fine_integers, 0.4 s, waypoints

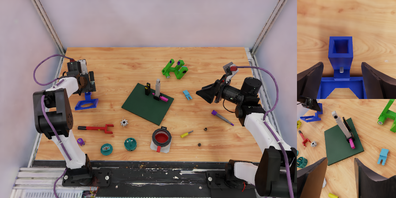R 321 -184 214, 60 78 -17, 68 -61 -40, 47. L 432 367 51, 57 8 -82, 15 -99 1, 64. Camera -172 22 954, 52 2 -86, 1 -100 -2
32134,-18422,21405,-18785,-4722,-12806,4660,43222,36748,5137,-29460,-2331,-9407,6404

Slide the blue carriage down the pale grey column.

32124,-18395,21405,-18781,-4726,-12798,4768,43446,37096,2790,-29290,-2410,-9566,6372
